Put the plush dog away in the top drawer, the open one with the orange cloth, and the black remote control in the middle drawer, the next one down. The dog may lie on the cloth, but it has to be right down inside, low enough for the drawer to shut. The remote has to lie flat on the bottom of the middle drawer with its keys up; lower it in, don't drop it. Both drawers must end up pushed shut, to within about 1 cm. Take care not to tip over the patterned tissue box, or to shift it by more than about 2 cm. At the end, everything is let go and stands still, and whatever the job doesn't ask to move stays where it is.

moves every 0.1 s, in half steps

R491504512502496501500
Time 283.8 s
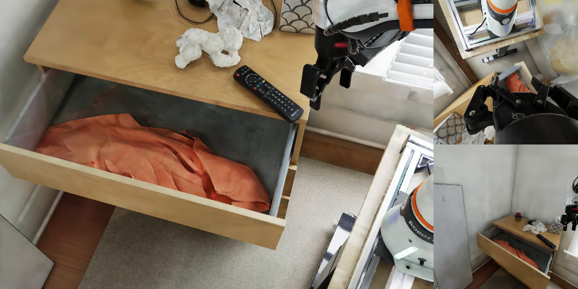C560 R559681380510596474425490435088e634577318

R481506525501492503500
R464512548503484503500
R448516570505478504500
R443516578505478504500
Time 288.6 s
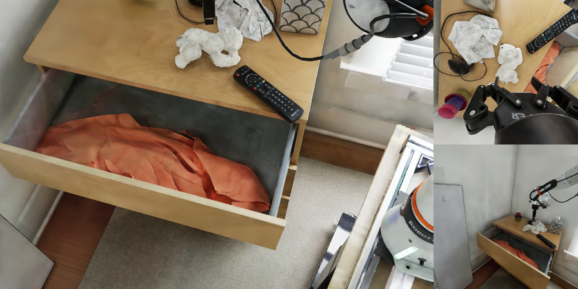C560 R497702463501600501509501400088e569597374

R491494505
R494498504
R497500503
hold
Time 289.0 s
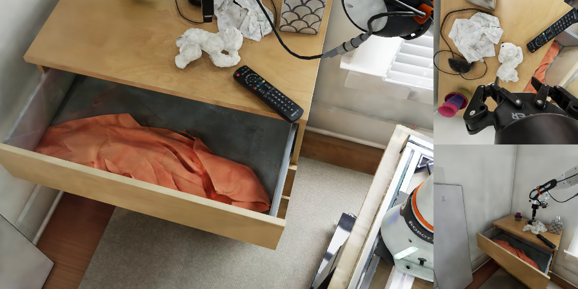C560 R496701464500600500509500400088e568598375

hold
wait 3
R503524503500506500500
R504548506500512500500
R504576510500520500500
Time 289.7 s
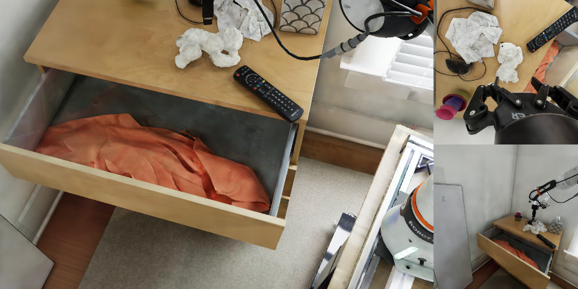C560 R497704463501600498508498400088e568599376

R502596516502524501500
R499598519504524501500
R499600519506522502500
R498594516506518500500
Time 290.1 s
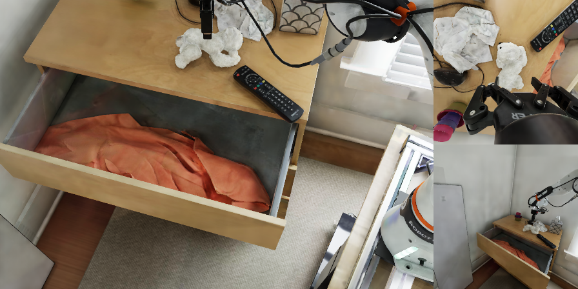C560 R497719465501600497499497400088e565605379

R497568514506514500500
R496560511506510502500
R494552510506508502500
R494548510506506502500
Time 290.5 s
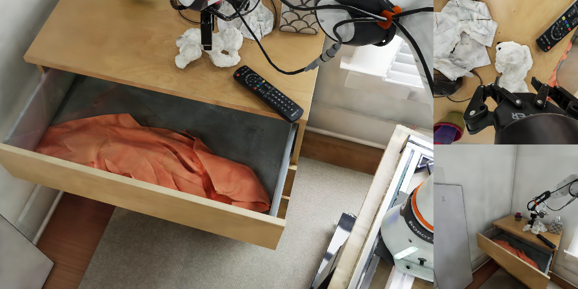C560 R498729465501600497496497400088e562609381

R494536510506506502500
R492532510506504502500
R492526510506504502500
R492524510506504502500
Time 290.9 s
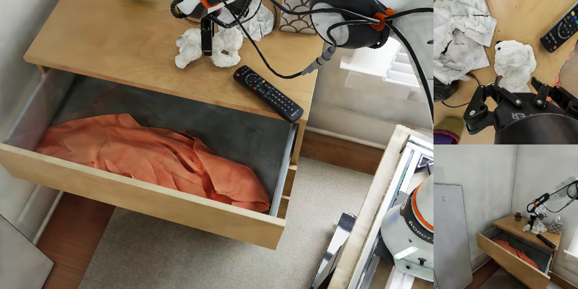C560 R498733465502600498496498400088e561612382

R494524510506504502500
R494524510505504504500
R494524509505504504500
R493524506505504504500
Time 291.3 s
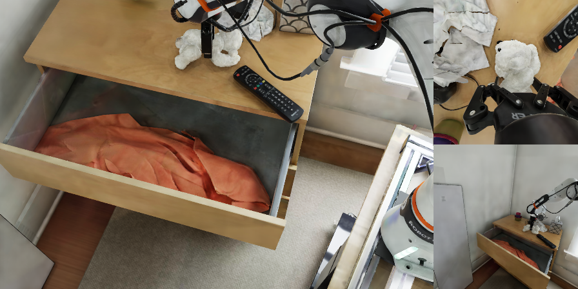C560 R498736465501600498495498400088e561613383

R493522506504504501500
R494516504
R493512506
R494508504504504501500
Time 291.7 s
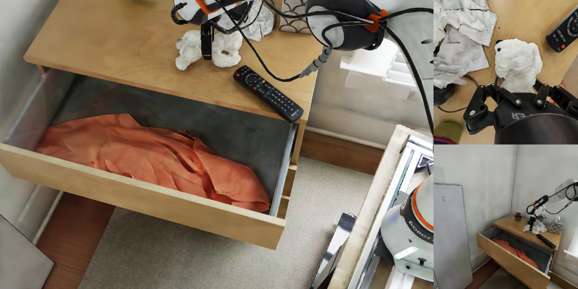C560 R498738466501600498495498400088e560614383

R494506504504504501500
R494506504504504501500
R496506505504504501500
R496506505
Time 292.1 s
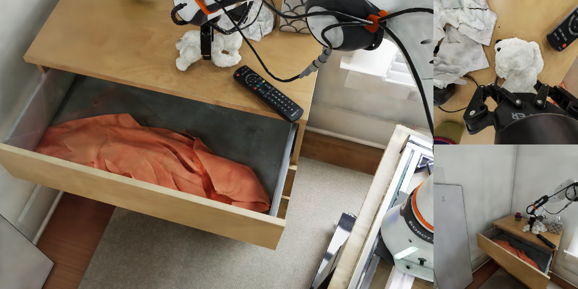C560 R497738466501600499494499400088e560614383

R497504503
hold
hold
hold
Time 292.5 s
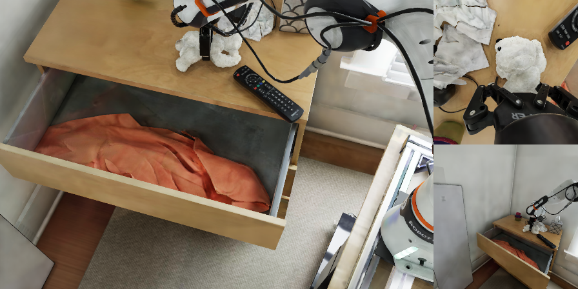C560 R497739466500600499493499400088e560615384

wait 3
R503498499
R503498499
R503498499
R503498499500500500460
R503498499500500500460
R503498499500500500460
